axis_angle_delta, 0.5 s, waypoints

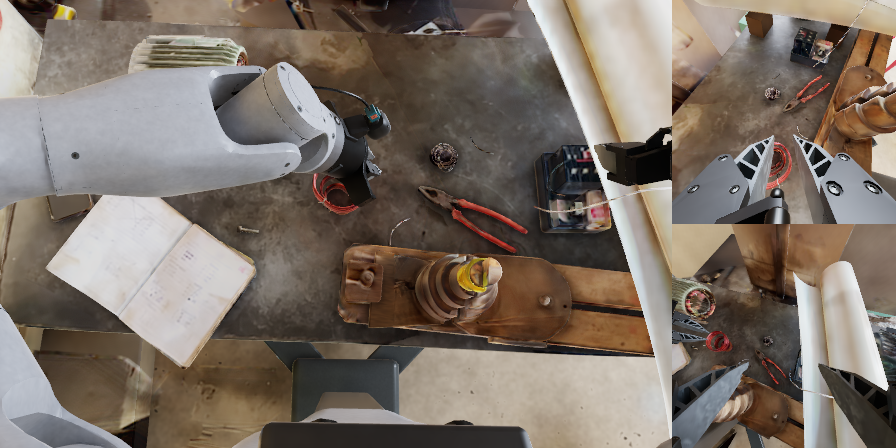R 347 -295 372, 53 16 -84, 27 -96 -1, 82. L 377 -18 202, 17 -47 -87, -92 -39 3, 22. Camera 110 25 904, 25 0 -97, 2 -100 0

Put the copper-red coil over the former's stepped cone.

left position: 5.1 5.3 -7.4; rotation: -0.13 -0.17 -0.98 13.3; gripper: 2.1
